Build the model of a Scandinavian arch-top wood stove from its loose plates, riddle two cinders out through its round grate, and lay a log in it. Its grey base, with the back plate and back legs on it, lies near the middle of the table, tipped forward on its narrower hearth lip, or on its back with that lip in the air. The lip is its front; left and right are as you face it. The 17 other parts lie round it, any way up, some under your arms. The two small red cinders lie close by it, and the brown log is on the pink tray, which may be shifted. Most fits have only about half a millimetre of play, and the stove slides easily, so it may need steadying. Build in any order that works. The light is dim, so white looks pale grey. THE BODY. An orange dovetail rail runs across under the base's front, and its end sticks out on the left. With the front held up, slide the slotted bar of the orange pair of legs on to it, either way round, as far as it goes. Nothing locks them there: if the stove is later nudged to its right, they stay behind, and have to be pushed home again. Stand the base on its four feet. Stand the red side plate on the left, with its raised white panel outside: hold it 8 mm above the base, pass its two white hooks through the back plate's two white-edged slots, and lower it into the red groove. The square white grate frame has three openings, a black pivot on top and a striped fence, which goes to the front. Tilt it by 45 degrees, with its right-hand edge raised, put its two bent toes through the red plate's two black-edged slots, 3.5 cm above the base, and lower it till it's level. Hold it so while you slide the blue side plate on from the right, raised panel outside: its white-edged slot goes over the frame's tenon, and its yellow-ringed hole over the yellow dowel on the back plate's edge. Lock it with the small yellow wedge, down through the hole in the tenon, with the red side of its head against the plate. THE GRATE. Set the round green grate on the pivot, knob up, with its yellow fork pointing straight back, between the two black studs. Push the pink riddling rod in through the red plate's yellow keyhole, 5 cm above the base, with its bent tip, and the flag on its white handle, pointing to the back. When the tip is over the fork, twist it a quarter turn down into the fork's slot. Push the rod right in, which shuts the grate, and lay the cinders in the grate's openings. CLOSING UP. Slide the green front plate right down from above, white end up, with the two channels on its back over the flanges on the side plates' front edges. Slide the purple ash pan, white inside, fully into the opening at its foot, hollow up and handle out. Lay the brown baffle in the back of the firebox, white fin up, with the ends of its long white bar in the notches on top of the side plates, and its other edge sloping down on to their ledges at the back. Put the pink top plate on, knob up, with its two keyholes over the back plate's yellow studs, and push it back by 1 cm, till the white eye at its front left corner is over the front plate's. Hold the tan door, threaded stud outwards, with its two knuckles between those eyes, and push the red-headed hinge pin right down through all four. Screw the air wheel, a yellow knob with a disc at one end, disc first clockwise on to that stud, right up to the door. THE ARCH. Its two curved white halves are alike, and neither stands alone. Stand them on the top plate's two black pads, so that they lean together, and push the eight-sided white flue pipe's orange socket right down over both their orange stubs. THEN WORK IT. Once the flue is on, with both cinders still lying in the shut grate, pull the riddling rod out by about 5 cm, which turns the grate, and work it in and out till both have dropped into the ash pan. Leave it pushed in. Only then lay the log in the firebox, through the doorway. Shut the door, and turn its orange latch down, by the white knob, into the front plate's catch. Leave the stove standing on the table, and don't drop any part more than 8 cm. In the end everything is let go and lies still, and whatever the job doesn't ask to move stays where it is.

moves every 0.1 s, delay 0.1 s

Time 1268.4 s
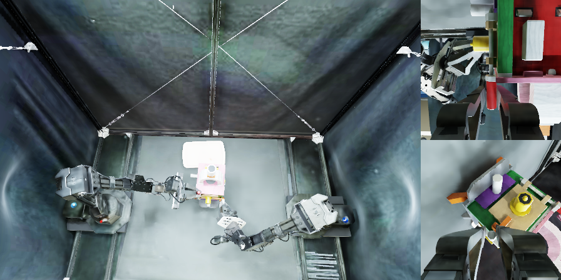C564 R521795314461548579571570492012 L499776322598518490510497599010

hold
L500500500
L500502500
hold
hold
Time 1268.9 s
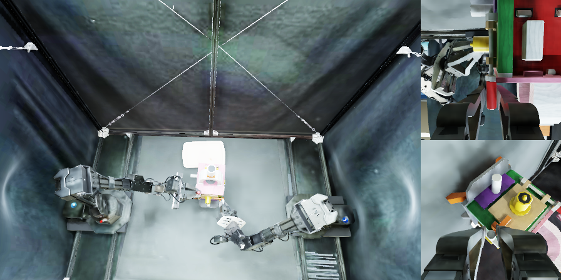C564 R520795314461548579571570492012 L499776322598518491510498599010

hold
hold
R500500499500500500512 L499501500500500500518
R500500499500500500512 L499500500500500500518
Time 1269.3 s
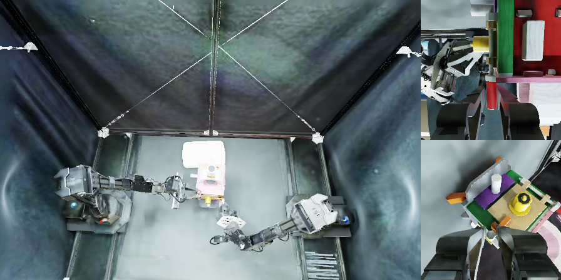C564 R520795314461548579571570492017 L499776322598518490510498599013

R500500499500500500507 L500500499500500500514
L501495501
L501495503
L501495502
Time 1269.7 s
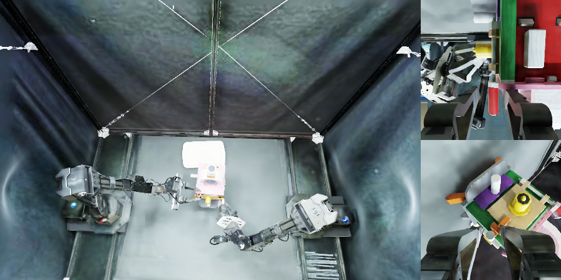C564 R520795314461548579571570492024 L498778321598520490511498599027

L501495502
L501495502
L501495502
L501495502
L501495502
L501495502
L501495502
L501495502
L501495502
L501495502
L501495502
L501495502
L501495502
L501495502
R503497496 L497494503
R505495492 L494492502
R507491484 L488489502
R509487479 L483486503
R514484479496501501516 L472485504501499499512
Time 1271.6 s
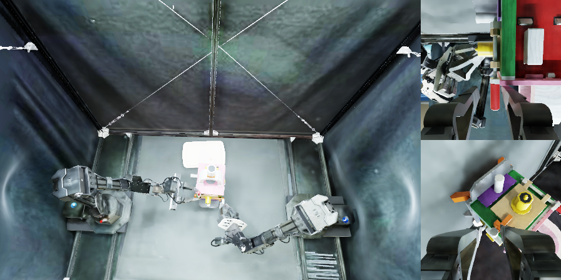C564 R523794310462548580572569492024 L495776321597520490511498599027

R517483482493504502516 L464485504501499499512
R522486490488510502509 L463490503506495506507
R525489497484514503500 L466495501511492512500
R527491501481516503500 L466500496512492517500
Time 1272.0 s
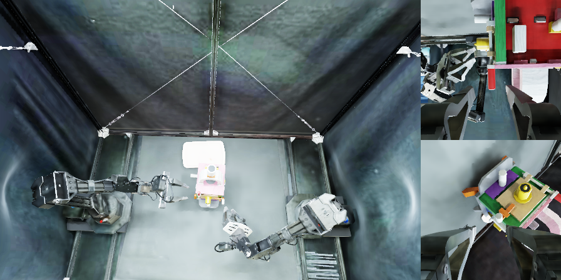C564 R529790305468555577570569480039 L484773323597525495506494600039

R527491503480516504500 L465502492511493519500
R529492507480518503500 L464504493508493522500
R530494507480518503500 L464504493506494523500
R531496506480517502500 L468502494503496524500
